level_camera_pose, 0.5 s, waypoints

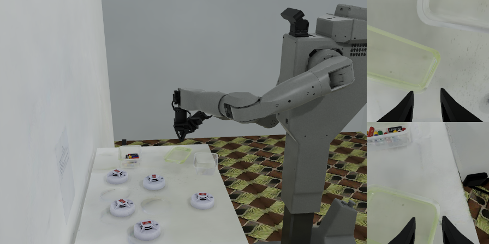R -9 775 1965, -74 67 -3, 4 9 100, 29. L -12 754 1826, 0 100 -5, 7 -5 -100, 30. Base. Camera 884, 0 34 94, 100 0 0
R498694741426567497504509600029 L497689707500600495507495400030 B500500500

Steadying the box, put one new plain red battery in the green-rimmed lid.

R498694741426567497503509600030 B524501500
